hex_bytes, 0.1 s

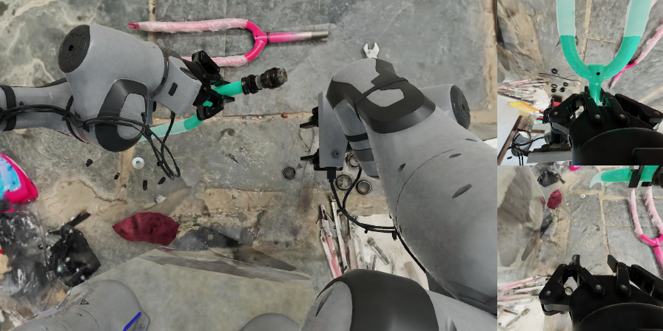R 47 833 105, -61 79 -4, -1 4 100, 69. L -119 773 206, 49 87 4, -9 0 100, 26. Camera 993, -9 99 7, 100 9 0

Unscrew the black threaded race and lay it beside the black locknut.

85983576281985E8D73B2800800800800800800FFF
